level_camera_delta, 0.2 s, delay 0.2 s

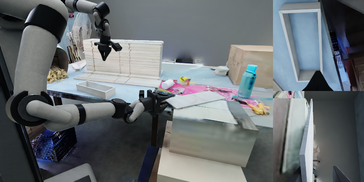R 142 299 614, 92 -2 39, -2 -100 0, 28. L -187 179 902, -15 98 9, -56 -1 -83, 0. Camera 440, 0 39 92, 100 0 0

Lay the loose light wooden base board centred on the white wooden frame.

R506508503500501502472 L500500500
